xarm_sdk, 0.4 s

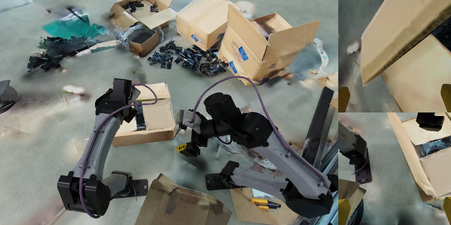R 114 -17 303, 16 77 -62, 98 -21 0, 94. L 310 228 224, 61 26 -75, -43 -69 -58, 94. Camera -139 40 872, 52 -3 -85, -7 -100 -1
right.set_servo_cartesian([114.4, -16.9, 303.5, -179.7, -52.0, 77.5])
right.set_gripper_position(850)
left.set_servo_cartesian([309.7, 227.9, 223.7, -142.4, -18.0, -45.2])
left.set_gripper_position(850)

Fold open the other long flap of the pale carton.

right.set_servo_cartesian([108.4, -56.9, 315.0, -180.3, -48.6, 66.5])
left.set_servo_cartesian([373.5, 228.4, 201.3, -135.1, -21.4, -49.0])
